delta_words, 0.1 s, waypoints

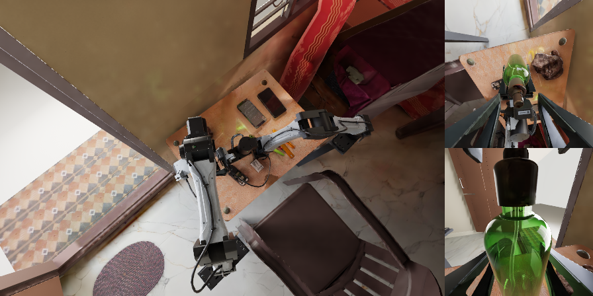R -61 862 149, -88 -3 -47, -47 0 88, 65. L -58 750 151, -1 100 6, -45 -5 89, 60. Camera 958, 0 96 26, 100 0 0

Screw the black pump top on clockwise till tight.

R right 0 tipaway 0 close 40 L down 18 away 1 tipnear 3 open 1
